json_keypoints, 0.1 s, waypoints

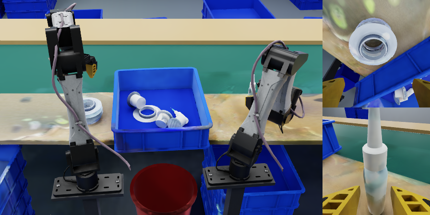R 363 -381 52, 92 34 -19, 34 -94 0, 38. L 372 263 155, -4 -19 -98, 75 -65 10, 87. Camera -766 83 857, 80 -8 -59, -9 -100 0
{"right": {"points": [252.9, -421.9, 75.4, 353.4, -354.1, 52.1, 373.4, -408.8, 52.3]}, "left": {"points": [376.6, 285.9, 272.4, 411.8, 228.0, 159.9, 331.2, 297.4, 149.7]}}

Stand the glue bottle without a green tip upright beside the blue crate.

{"right": {"points": [253.4, -422.7, 76.6, 352.2, -349.6, 53.9, 376.0, -414.8, 54.2]}, "left": {"points": [383.3, 256.0, 282.2, 417.2, 199.2, 169.9, 340.1, 264.7, 159.6]}}
